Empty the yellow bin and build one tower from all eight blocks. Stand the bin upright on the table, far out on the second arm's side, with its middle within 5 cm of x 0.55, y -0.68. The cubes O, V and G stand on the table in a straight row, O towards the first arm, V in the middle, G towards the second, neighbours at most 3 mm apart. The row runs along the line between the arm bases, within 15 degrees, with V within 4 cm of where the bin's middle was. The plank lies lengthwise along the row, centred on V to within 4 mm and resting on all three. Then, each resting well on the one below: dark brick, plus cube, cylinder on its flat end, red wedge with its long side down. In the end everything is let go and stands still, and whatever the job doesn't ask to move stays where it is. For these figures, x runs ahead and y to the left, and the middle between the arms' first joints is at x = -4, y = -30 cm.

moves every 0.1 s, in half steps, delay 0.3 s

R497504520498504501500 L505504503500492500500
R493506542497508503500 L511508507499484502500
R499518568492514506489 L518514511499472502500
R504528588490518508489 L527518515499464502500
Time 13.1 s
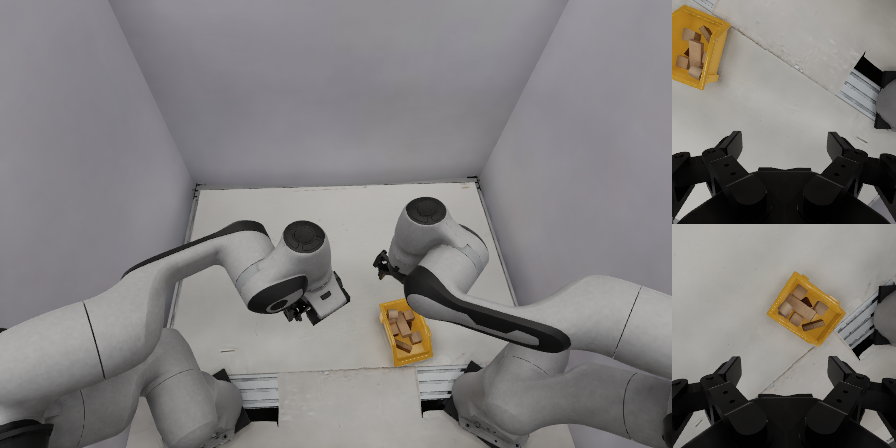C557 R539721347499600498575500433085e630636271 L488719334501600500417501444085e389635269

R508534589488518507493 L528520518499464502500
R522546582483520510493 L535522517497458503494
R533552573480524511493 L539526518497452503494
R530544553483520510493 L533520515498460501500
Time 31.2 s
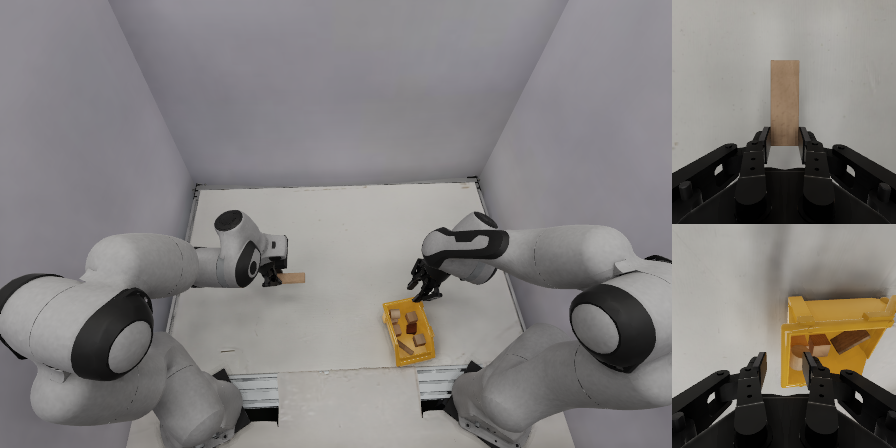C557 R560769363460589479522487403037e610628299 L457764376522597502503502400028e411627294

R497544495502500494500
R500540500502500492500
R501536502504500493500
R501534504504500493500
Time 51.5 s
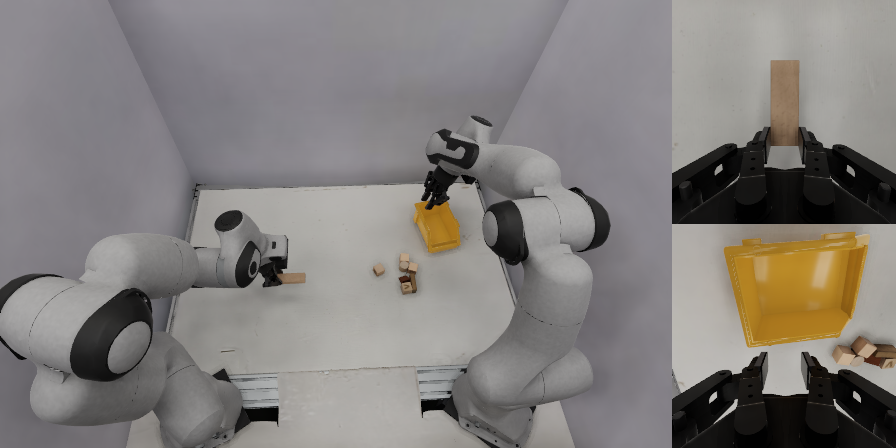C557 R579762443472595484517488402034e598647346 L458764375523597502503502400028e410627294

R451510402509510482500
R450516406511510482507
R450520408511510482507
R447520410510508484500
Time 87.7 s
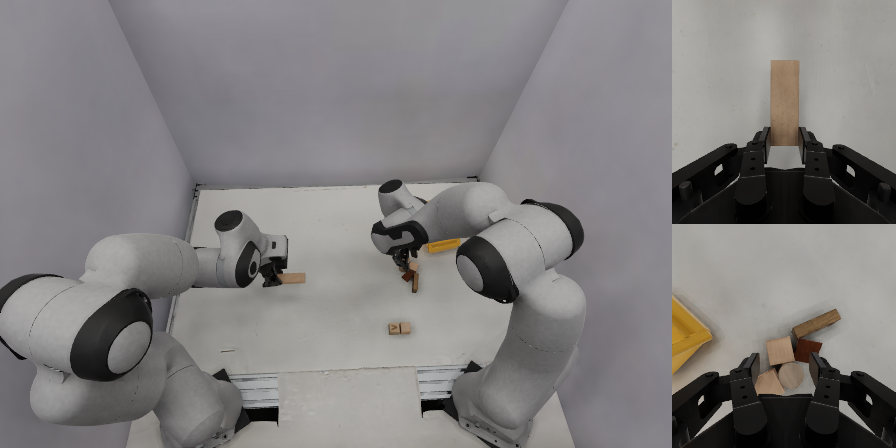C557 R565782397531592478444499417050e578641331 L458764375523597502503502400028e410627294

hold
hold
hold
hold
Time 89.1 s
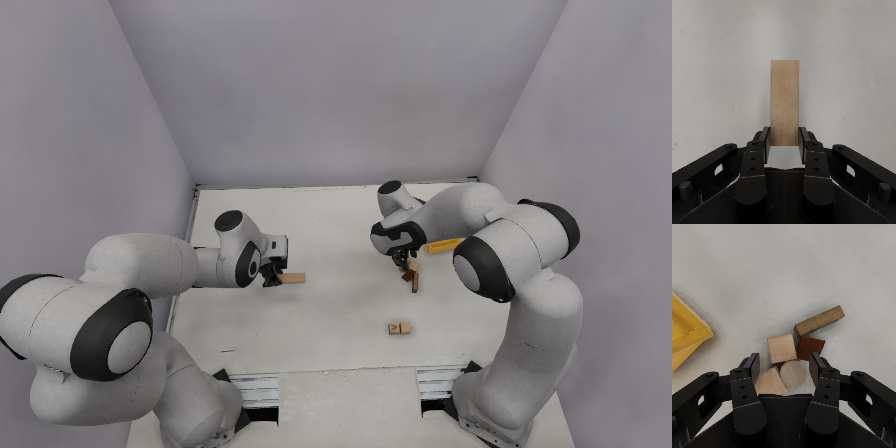C557 R565783398531593479444500417050e577642332 L458764375523597502503502400028e410627294

R511524490
R510520492
R508514494
R506510493
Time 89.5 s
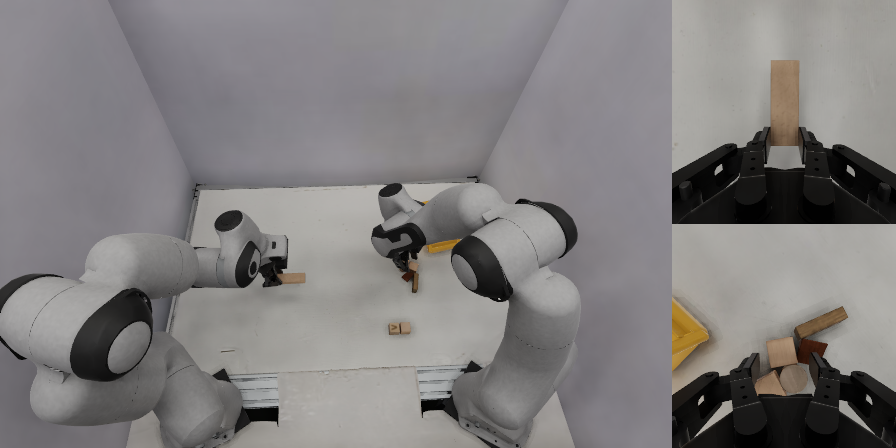C557 R566786397531593479444500417050e577642333 L458764375523597502503502400028e410627294

R505508495
R503506495
R503506495
R503504497
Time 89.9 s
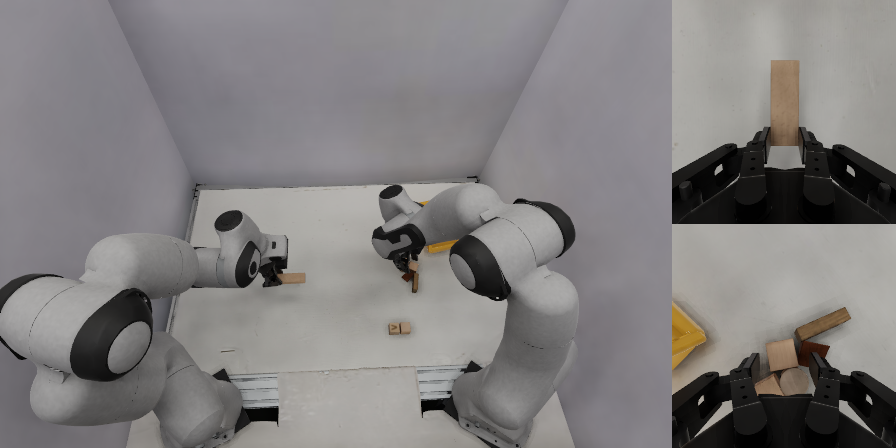C557 R566787397531592479444500417050e577643333 L458764375523597502503502400028e410627294

R502502499
hold
hold
hold
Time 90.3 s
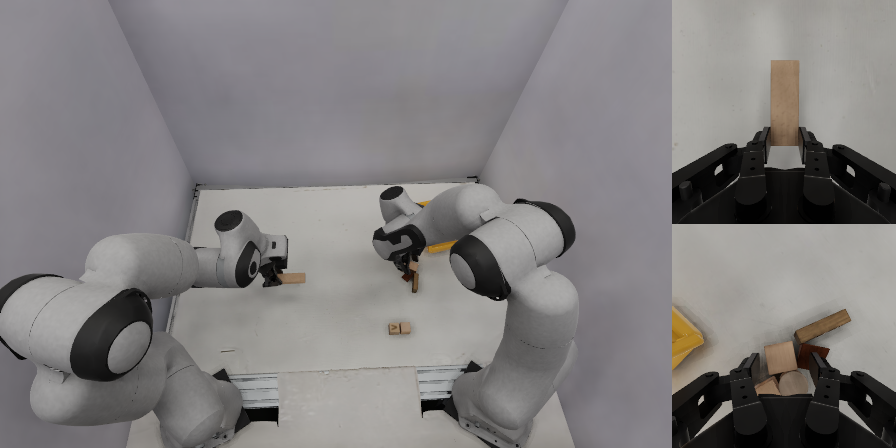C557 R567788396531593478444500417050e577643333 L458764375523597502503502400028e410627294

R498500499500500500460
R498500499500500500460
R498500499500500500460
R498500499500500500463
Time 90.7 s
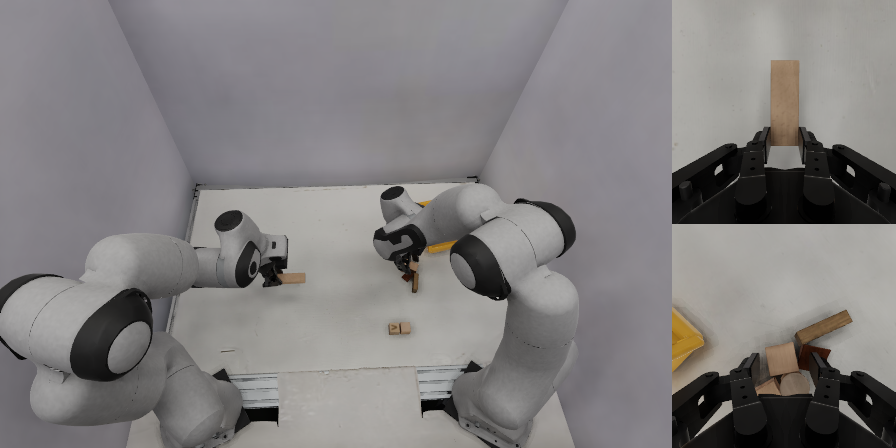C557 R567788396531593478443500418048e577643333 L458764375523597502503502400028e410627294

R498500499500500500471
R498500499500500500472
R498500499500500500472
hold
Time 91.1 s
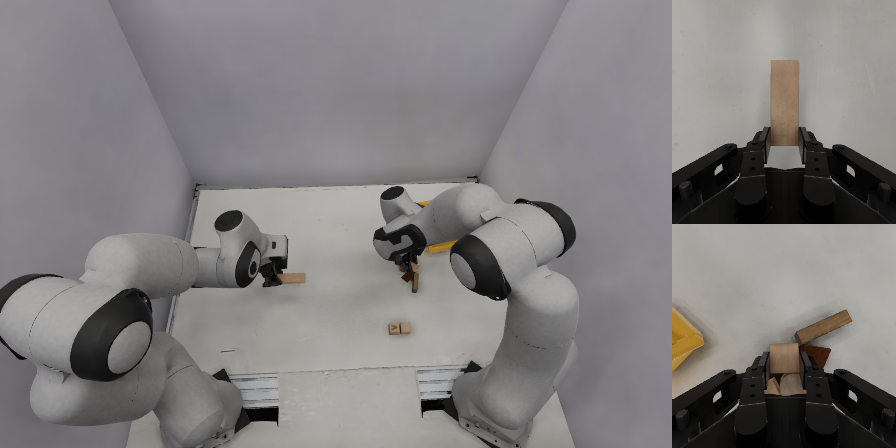C557 R567788396531593478444500417029e577643333 L458764375523597502503502400028e410627294

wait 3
R498478499
R498454499
R497420497
R498390491
R486392465501492498490
R474406442501482498490
R468430424499474496490
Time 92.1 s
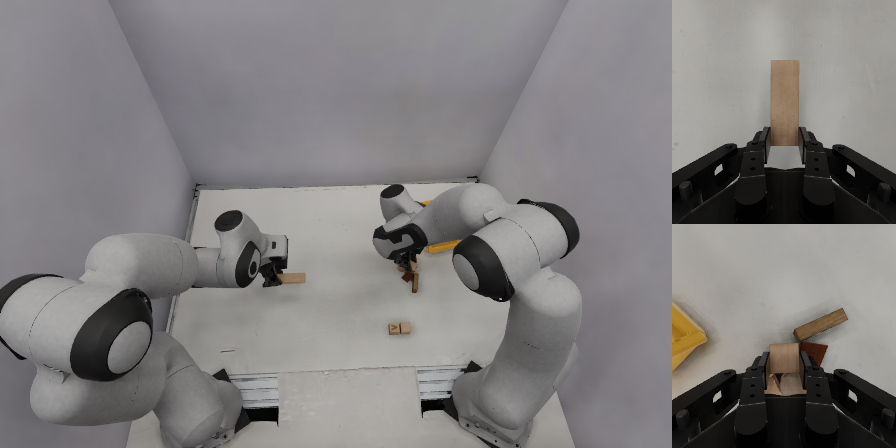C557 R566784397530593479443500418028e578641331 L458764375523597502503502400028e410627294

R467454407500470494490
R468470403500470494490
R470476401500470494490
R484480426502478494490
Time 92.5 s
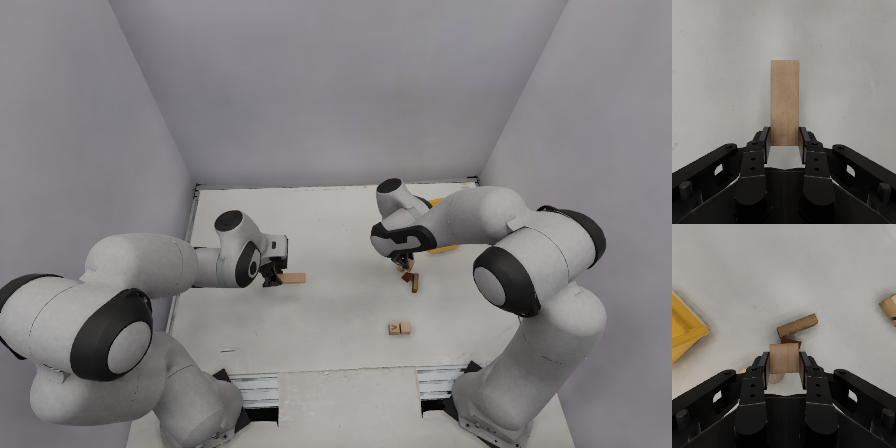C557 R560773391530594481450499414028e583636323 L458764375523597502503502400028e410627294

R483482429503478495490
R481486431503478495490
R473490423503474495490
R479490439505480495490
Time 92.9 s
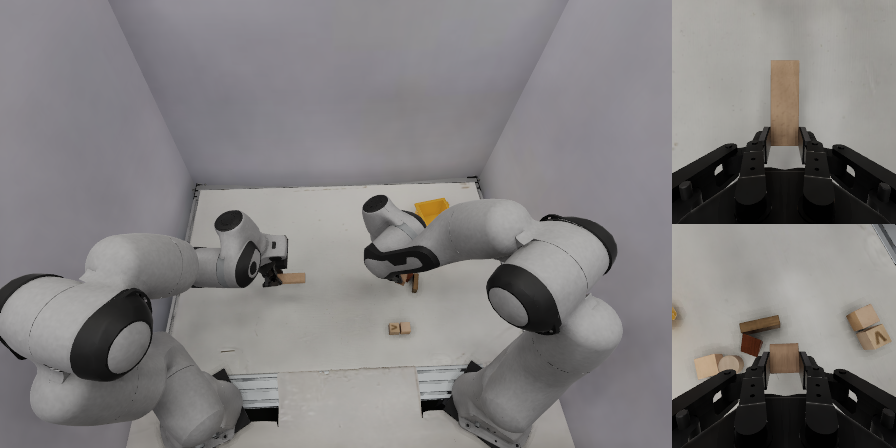C557 R553772379533593484462498407028e584633316 L458764375523597502503502400028e410627294

R475492436505478495490
R474494435507476498490
R469496428507474498490
R478496443506480500490
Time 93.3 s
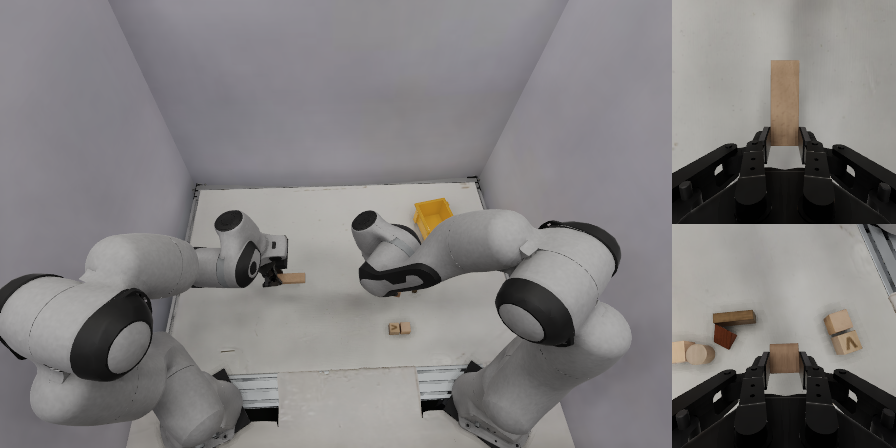C557 R547772368535593487473497404028e585632312 L458764375523597502503502400028e410627294

R476500442506478500490
R474504442506478500490
R468510432506474500490
R476506448507480498490
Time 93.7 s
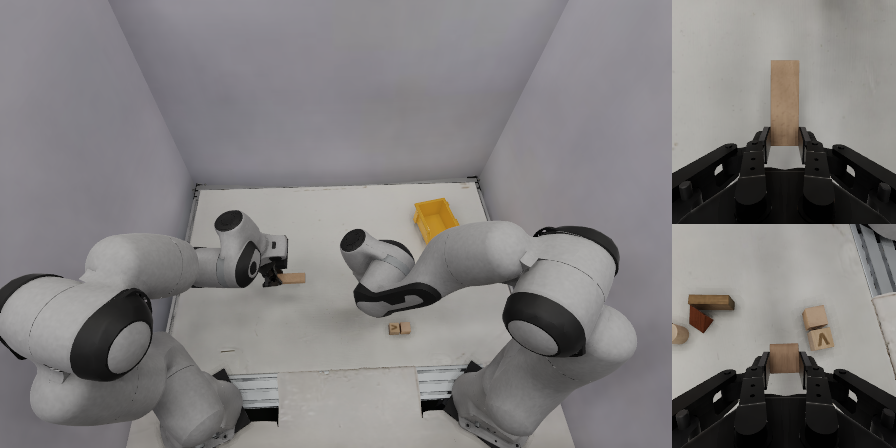C557 R541772358537593491484497401028e584631309 L458764375523597502503502400028e410627294

R482514452507480498490
R486522459507482498490
R493520473506486500490
R505532483505490497490
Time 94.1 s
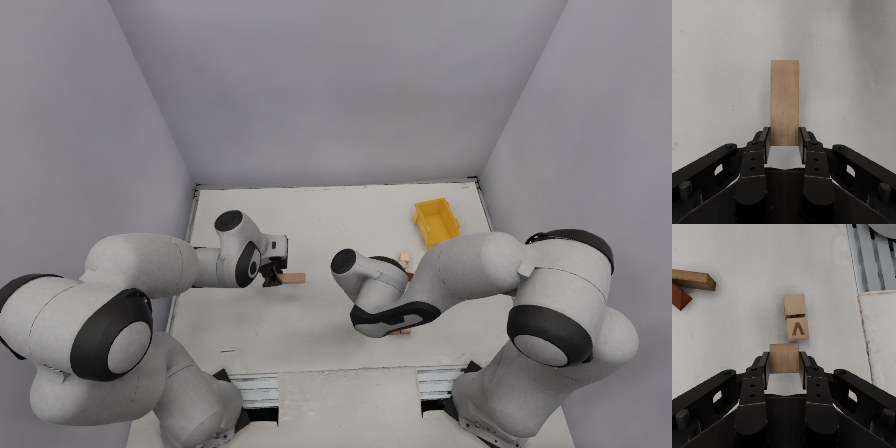C557 R535774348537593496495497400028e583631307 L458764375523597502503502400028e410627294

R512538495505496497490
R514536502505498497490
R515536504505498497490
R514532508505498497490
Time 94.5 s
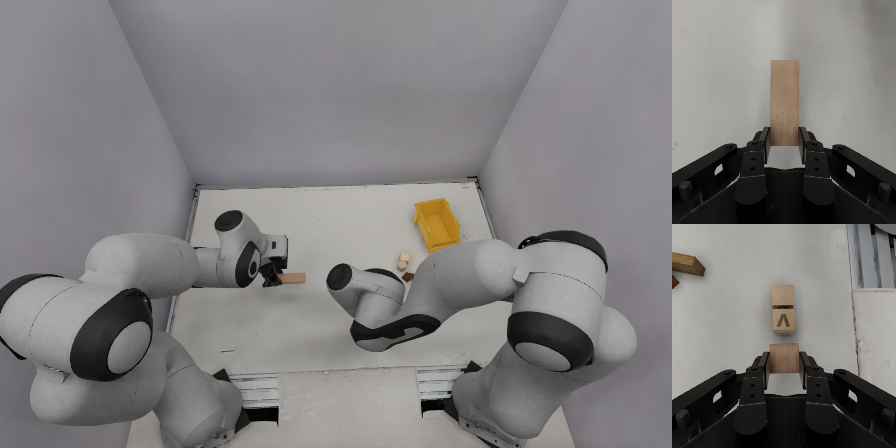C557 R533777343537593499502498400028e582631306 L458764375523597502503502400028e410627294

R516526510505500497490
R515524512505500497490
R515518512507500498490
R515518514507500498490
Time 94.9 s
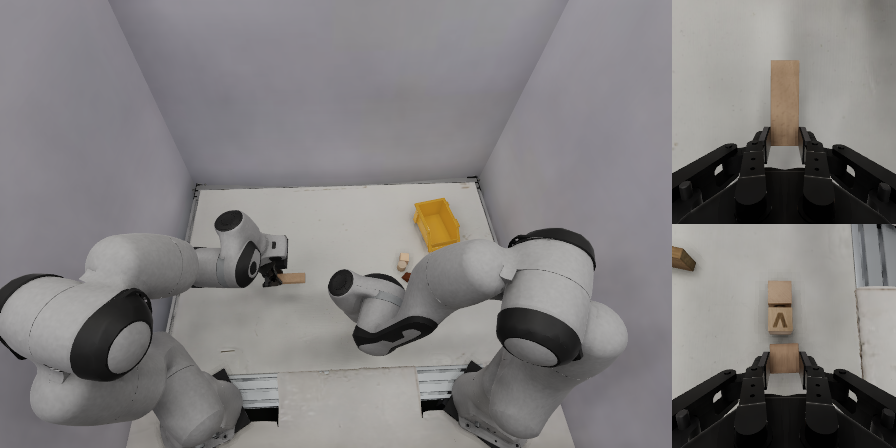C557 R534782342537593499503497400028e579632308 L458764375523597502503502400028e410627294

R515518512
R515518512
R513514514
R513510514
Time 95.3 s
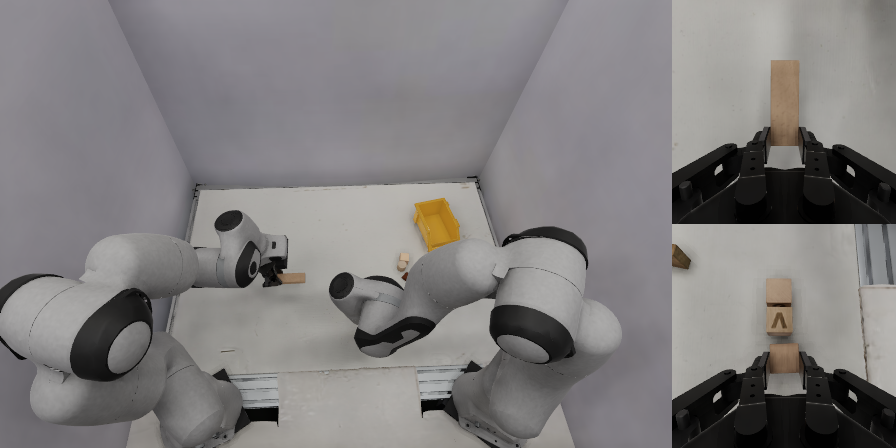C557 R535785342537593499503498400028e577633309 L458764375523597502503502400028e410627294

R511504515
R509502515
R509502515
R509502515
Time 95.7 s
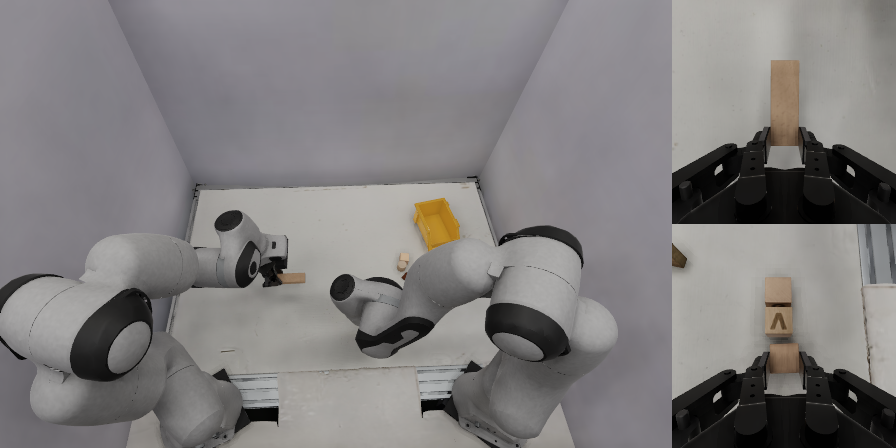C557 R536787342537593499503498400028e576634310 L458764375523597502503502400028e410627294

R508502510
R505502505
hold
hold
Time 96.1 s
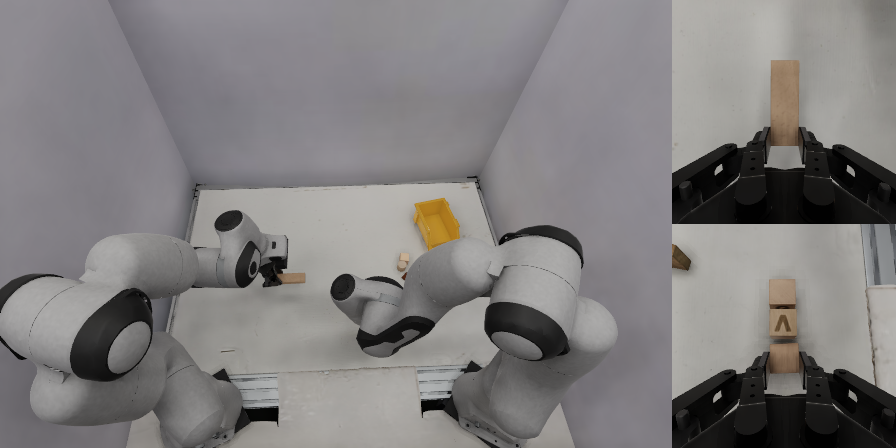C557 R537787343538593500503499400028e576634310 L458764375523597502503502400028e410627294

R499500496
hold
hold
hold
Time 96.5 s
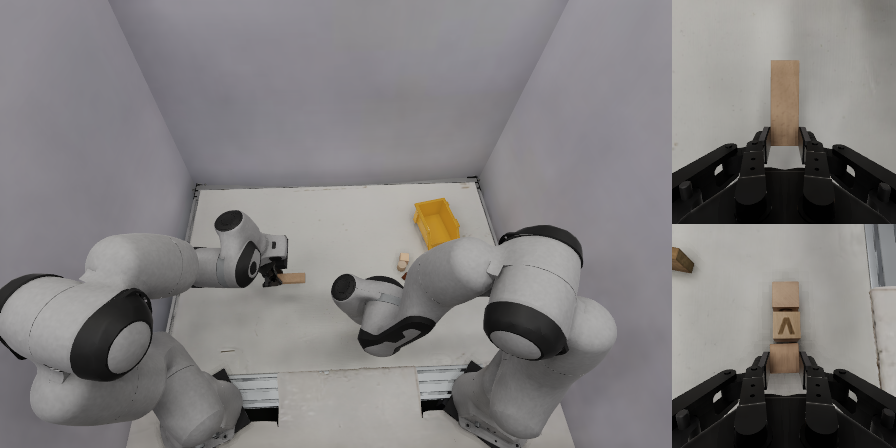C557 R537787344538592501503500400028e576634310 L458764375523597502503502400028e410627294

hold
R506498502
R512500501
R516498500
R521498499
R521496499
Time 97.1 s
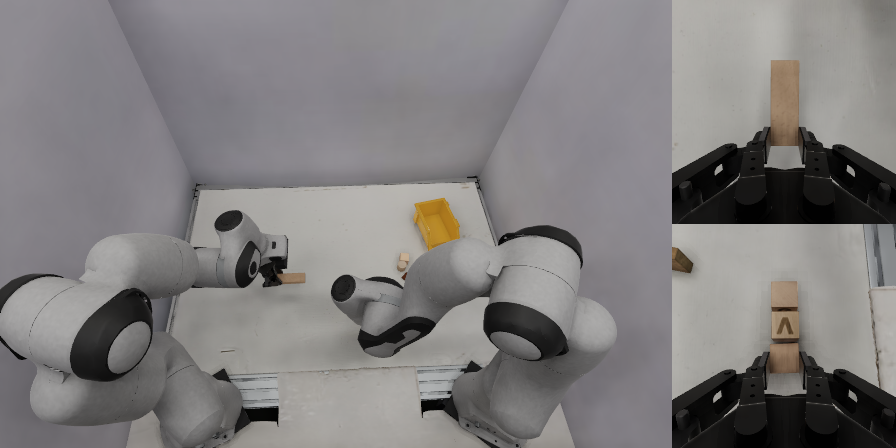C557 R537787343538592501503500400028e576634310 L458764375523597502503502400028e410627294

R523494500
R519494499
R515494498
R511494499
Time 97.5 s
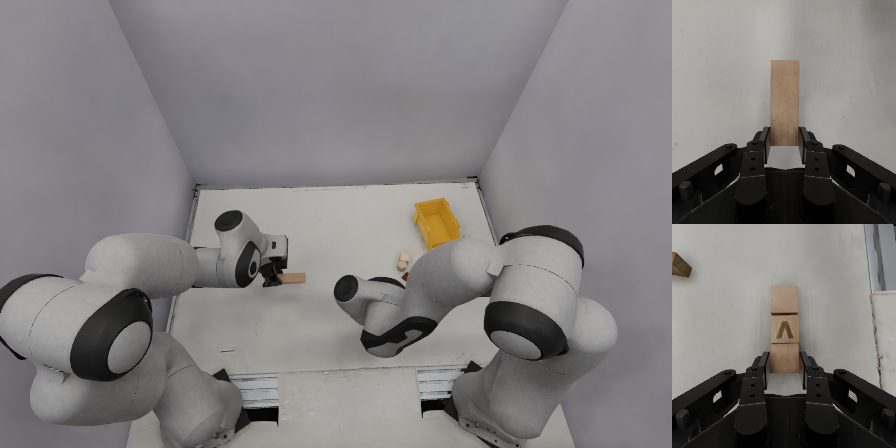C557 R539788343538592501503500400028e576634310 L458764375523597502503502400028e410627294

R508494500
R508494500
R506494500
R504494501499500502522
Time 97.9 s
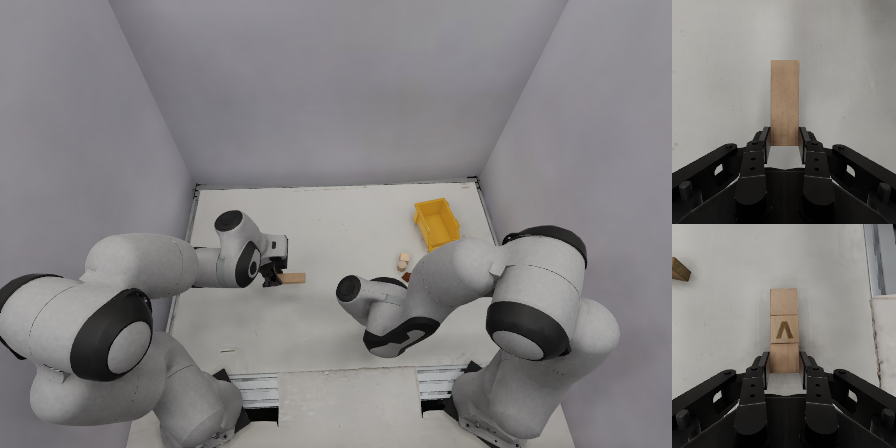C557 R540788343538592501503500400028e577633310 L458764375523597502503502400028e410627294

R501494502499500502522
R499496502499498502522
R498498501498498501514
R498500499498498499505
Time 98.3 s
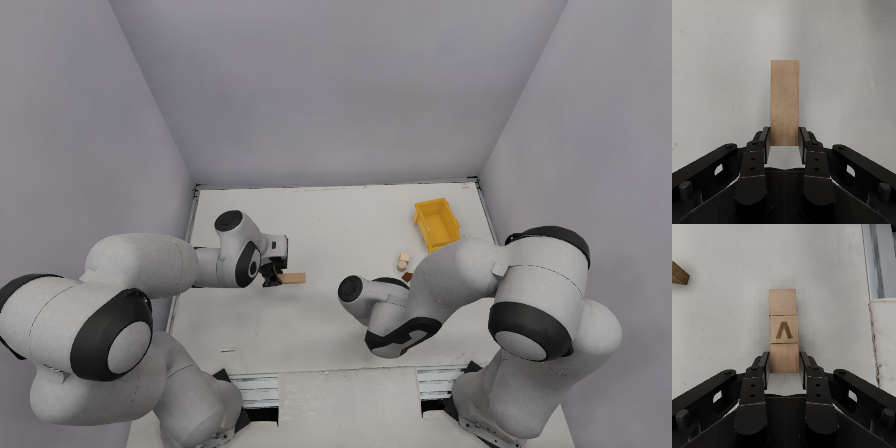C557 R542787343538592501502500400032e578633309 L458764375523597502503502400028e410627294

hold
R499502498
R499502498
R499502498
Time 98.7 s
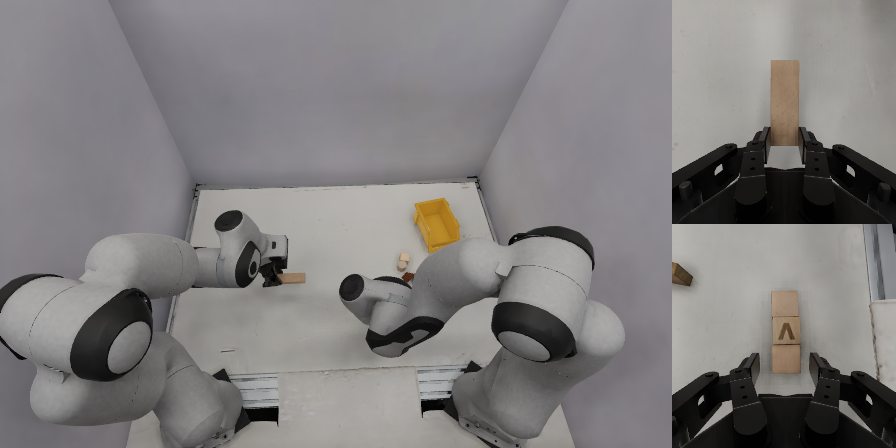C557 R542787344538593501503501400050e579633309 L458764375523597502503502400028e410627294

R499502498
hold
hold
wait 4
R490482499
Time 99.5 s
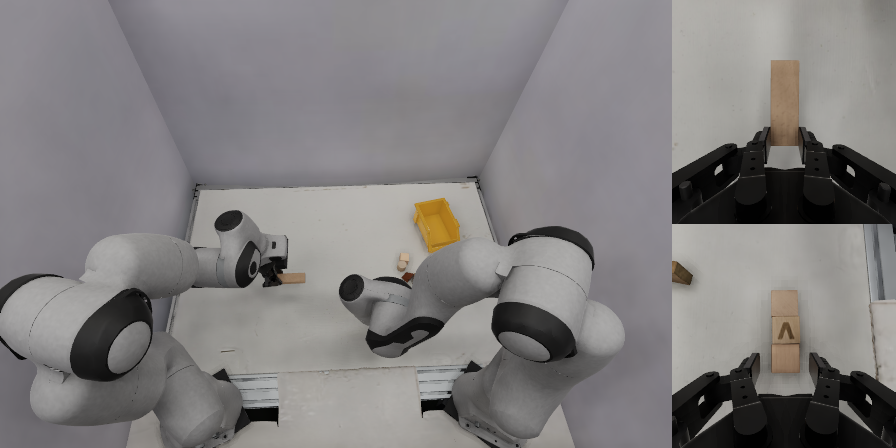C557 R542787343538593501503500400050e579633309 L458764375523597502503502400028e410627294

R482462499
R480438511498500501500
R483418525497500503500
R504418547494502507505
R522426566492502508505
R539440579489502510500
